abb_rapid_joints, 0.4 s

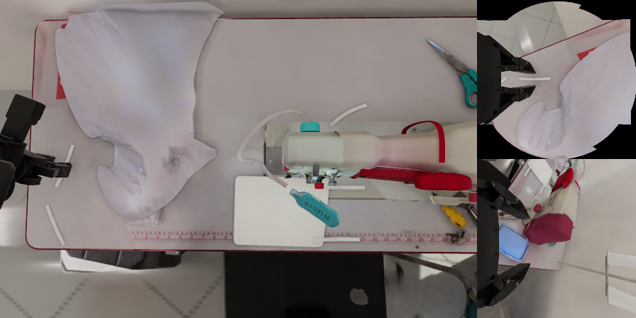R joints 50 -15 -60 -138 -24 38 57, 262 -441 204, 74 32 -59, 38 -92 -2, 108. L joints -97 75 -129 -72 62 45 -33, 346 618 38, 5 -2 -100, -34 -94 0, 35. Camera 301 194 850, 7 3 -100, 1 -100 -3
T_ROB_R: MoveAbsJ [50.5,-14.7,-59.5,-138.4,-24.1,37.9,57.0], vmax, fine, tool0;
T_ROB_R: g_MoveTo 108.0;
T_ROB_L: MoveAbsJ [-96.6,75.1,-128.5,-71.9,61.5,44.6,-32.7], vmax, fine, tool0;
T_ROB_L: g_MoveTo 35.4;

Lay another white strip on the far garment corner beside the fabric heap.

T_ROB_L: MoveAbsJ [-91.6,72.3,-128.6,-67.7,64.7,40.5,-31.3], vmax, fine, tool0;
T_ROB_L: g_MoveTo 31.5;
